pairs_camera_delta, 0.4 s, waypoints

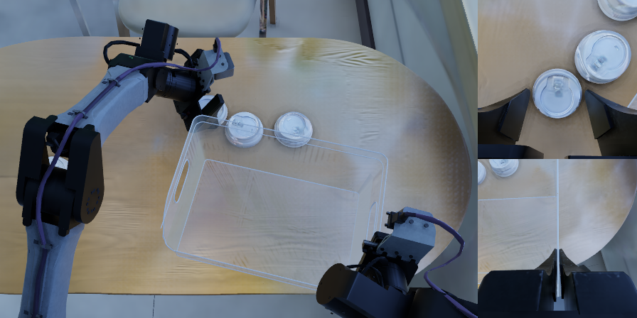R 214 154 739, 16 -49 86, 97 25 -4, 2. L -64 -113 972, 69 9 71, 32 85 -42, 86. Camera 848, 0 -44 -90

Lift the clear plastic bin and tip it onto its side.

R: position x=+0 y=+2 z=+2 rotation rx=-0.5 ry=+0.4 rz=-0.3 grip=-2 | L: position x=-1 y=-6 z=-15 rotation rx=-0.3 ry=-0.1 rz=-0.3 grip=+1
